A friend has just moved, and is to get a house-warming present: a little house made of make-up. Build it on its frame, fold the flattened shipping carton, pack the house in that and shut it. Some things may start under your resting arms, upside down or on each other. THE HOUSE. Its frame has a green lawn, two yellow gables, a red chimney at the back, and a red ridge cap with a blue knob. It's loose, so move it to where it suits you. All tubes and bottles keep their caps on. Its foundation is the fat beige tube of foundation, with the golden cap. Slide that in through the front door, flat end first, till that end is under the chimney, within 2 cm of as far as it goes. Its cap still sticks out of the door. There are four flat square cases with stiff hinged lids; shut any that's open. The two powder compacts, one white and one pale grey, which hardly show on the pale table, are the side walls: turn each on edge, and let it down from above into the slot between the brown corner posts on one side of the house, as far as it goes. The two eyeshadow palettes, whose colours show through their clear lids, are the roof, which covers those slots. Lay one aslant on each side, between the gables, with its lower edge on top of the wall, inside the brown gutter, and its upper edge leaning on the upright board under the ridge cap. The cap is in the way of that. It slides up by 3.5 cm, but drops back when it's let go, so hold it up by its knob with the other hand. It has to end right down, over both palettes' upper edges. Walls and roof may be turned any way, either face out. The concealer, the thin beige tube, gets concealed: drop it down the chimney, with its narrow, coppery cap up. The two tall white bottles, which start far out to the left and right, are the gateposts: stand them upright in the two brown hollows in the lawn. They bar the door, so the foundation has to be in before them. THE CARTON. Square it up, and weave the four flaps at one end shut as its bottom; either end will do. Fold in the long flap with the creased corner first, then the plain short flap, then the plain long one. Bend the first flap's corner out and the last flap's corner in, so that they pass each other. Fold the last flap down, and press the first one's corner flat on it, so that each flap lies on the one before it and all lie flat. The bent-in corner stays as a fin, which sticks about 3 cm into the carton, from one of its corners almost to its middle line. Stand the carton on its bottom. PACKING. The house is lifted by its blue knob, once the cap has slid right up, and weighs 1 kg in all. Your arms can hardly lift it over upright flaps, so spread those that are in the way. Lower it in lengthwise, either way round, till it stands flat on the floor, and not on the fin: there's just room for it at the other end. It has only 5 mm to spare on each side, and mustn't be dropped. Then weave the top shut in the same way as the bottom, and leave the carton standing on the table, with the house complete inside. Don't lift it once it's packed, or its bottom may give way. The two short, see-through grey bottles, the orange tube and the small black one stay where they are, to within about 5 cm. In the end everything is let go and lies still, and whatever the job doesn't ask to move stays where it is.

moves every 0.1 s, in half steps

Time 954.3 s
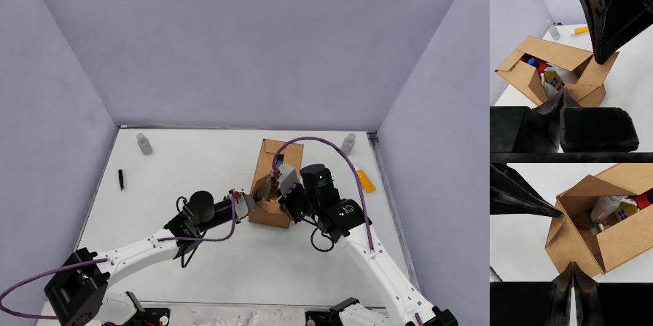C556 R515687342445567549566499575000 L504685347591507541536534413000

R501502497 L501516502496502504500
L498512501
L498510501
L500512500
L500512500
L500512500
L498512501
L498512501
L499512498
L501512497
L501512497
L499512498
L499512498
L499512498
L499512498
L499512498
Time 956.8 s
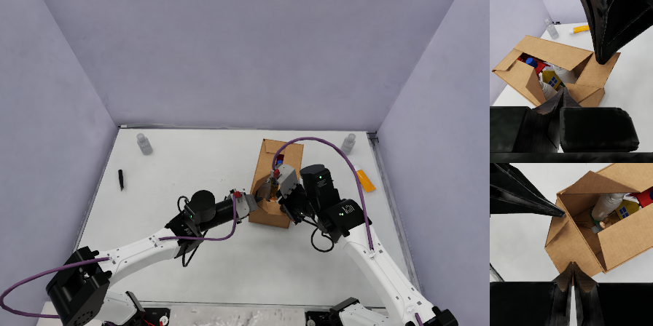C556 R515688341445568549566499575000 L504686347591508540535534413000

L457472517487494509500
L450464520485494510500
R497468508506506499500 L441462529478488513500
R497438513511512495500 L444468532468488516500
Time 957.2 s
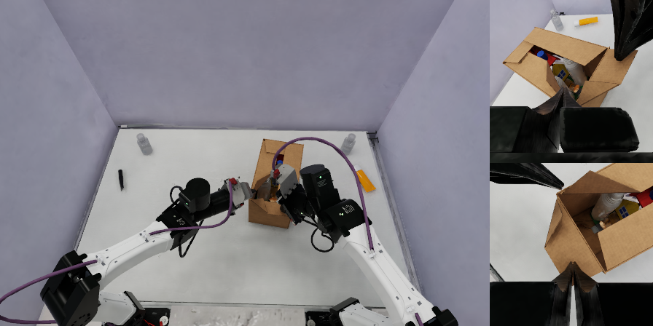C556 R515687341446568549566499575000 L499681352589516543537531412000

R497440513511512495500 L459488520470490515500
R495442503521524492500 L454502520461488517500
R497466486523534488500 L452522520454486520500
R499482471529544490500 L442522527447482524500
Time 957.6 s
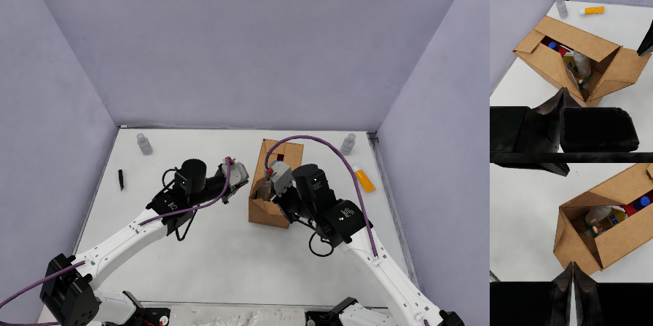C556 R512680341450566556569491572000 L494676357585525545540524412000

R506484468536550496500 L434516533444478523500
R518496478540558505500 L444532532441478525500
R519498488544560512500 L458548532438480524500
R517500498542558517500 L496568529451486518500
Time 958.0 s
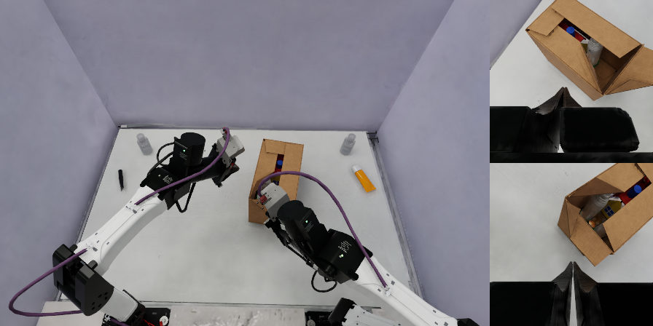C556 R510681330461559570577479560000 L488673366577541548548511413000

R518494505540554522500 L524584522462492514500
R517490507537550526500 L546586515473496509500
R520498499540548531500 L534554510484496504500
R519510488541548538500 L524518504493496499500
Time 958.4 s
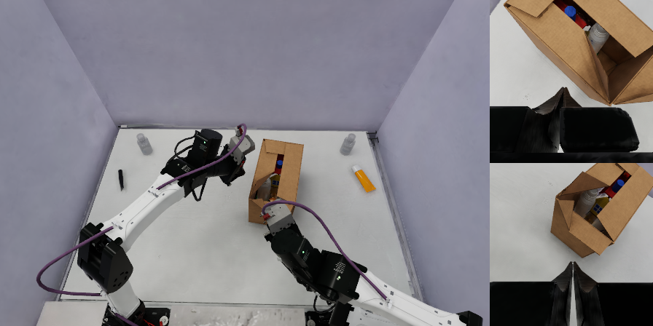C556 R511685326471544585587476542000 L492687371573554542550500413000

R522524482542548544500 L508492498
R524530481542550548500 L502482499503496496500
R526536503542550553500 L500482500
R525538519541548556500 L502484499
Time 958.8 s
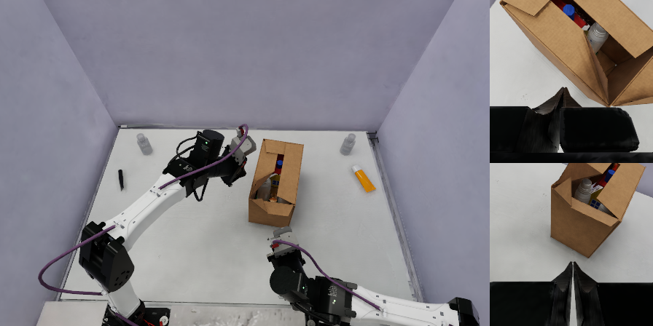C556 R513695321478526594595483527000 L493688371573555541550499413000

R521520556532542547500 L500484500
R510494580524532539500 L500484500
R501472602518524531500 L502484499
R496478578512512521500 L502484499
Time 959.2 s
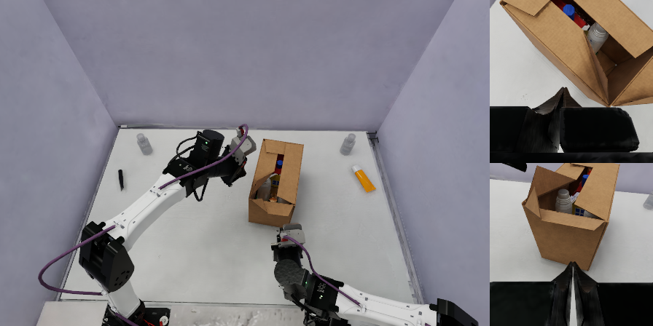C556 R516698331491514599599495510000 L493688371573555541550499413000

R488474548509500513500 L500484500
R489464528507494510500 L502484499
R494454523507496510500 L502482499
R498446528506498508500 L502484499
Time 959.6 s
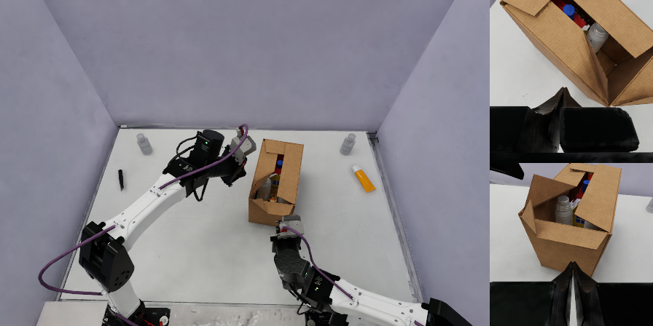C556 R516697337491513599599497510000 L493688371573555541550499413000

R496436529506500508500 L502484499
R499436530505500506500 L502484499
R503444532 L502484499
R505452538 L502484499
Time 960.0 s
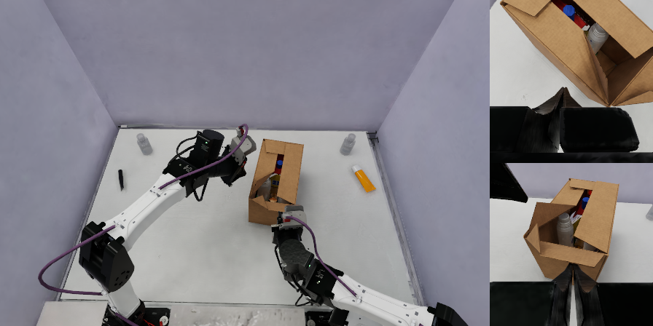C556 R516689341490511599600500510000 L493688371573555541550499413000

R506458544 L502484499
R506464548 L502484499
R505476551492488502500 L501484497
R503482552483480506500 L501486497
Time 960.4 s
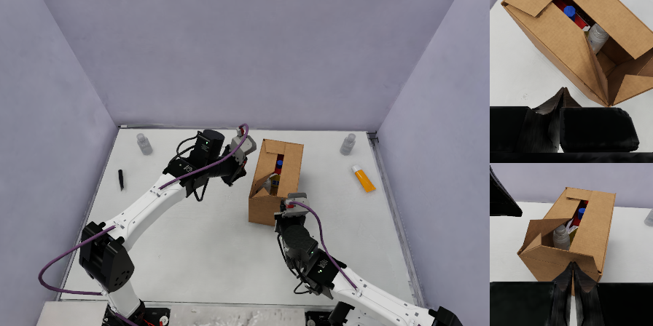C556 R518686348490513599599500510000 L493687371572555542551499414000

R502488544478474509500 L499486498
R494496532474472511500 L499486498
R487506522474470511500 L499486498
R487512518472470512500 L499486498
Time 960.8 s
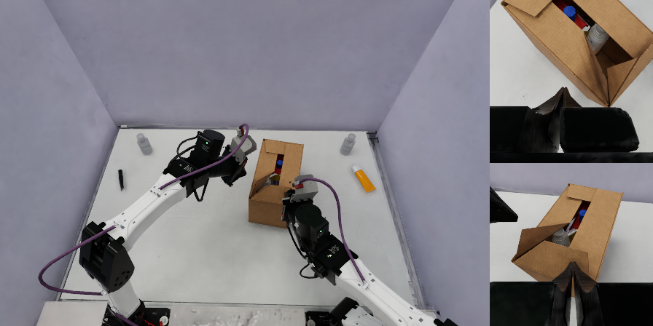C556 R520685353480523595598505519000 L493687371572555542551499414000

R488514517472472512500 L499486498
R488516517472472512500 L499486498
R488516517472472512500 L499488498
R490516516472474512500 L499488498
